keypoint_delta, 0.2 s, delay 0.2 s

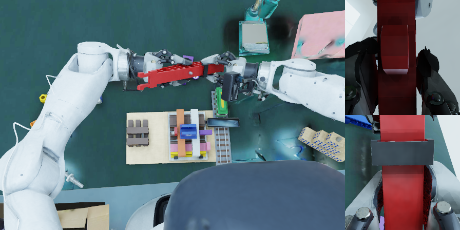R 84 761 341, -95 19 23, 7 -61 79, 28. L 39 722 314, 100 2 -7, 7 -60 80, 28. Camera 1050, 0 97 26, 100 0 0

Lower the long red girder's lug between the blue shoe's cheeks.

R500500500502483523498517478 L500500500501493511499508490
